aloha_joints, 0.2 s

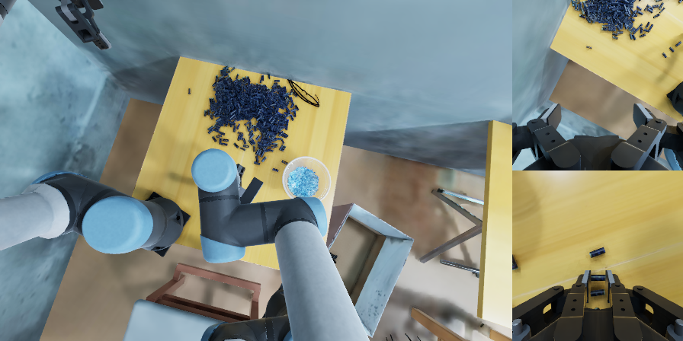R joints -141 -87 140 -143 -90 129, 197 99 32, 0 0 -100, -100 0 0, 17. L joints -170 -110 108 -87 -89 52, 311 430 340, 0 2 -100, -66 -75 -1, 85. Camera 167 -12 719, 17 12 -98, 54 -84 -1
[-2.960, -1.928, 1.878, -1.522, -1.550, 0.901, 1.00, -2.467, -1.520, 2.438, -2.489, -1.571, 2.243, 0.20]

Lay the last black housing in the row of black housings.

[-2.960, -1.928, 1.878, -1.522, -1.550, 0.901, 1.00, -2.472, -1.504, 2.436, -2.498, -1.570, 2.242, 0.00]
